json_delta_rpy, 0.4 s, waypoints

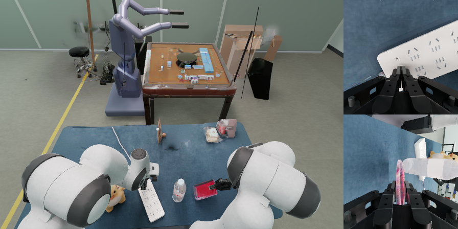R 301 -319 108, -3 82 -57, -1 57 82, 13. L 349 68 53, 0 -1 -100, -100 -3 0, 2. Camera -89 -42 1081, 70 -4 -71, -3 -100 4

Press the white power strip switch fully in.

{"right": {"position": {"x": -6.6, "y": -2.6, "z": -18.4}, "rotation": {"roll": 0.0, "pitch": 0.1, "yaw": 0.0}, "grip": 0.00}, "left": {"position": {"x": 1.1, "y": 0.1, "z": -4.1}, "rotation": {"roll": -0.1, "pitch": 0.2, "yaw": 0.0}, "grip": 0.00}}
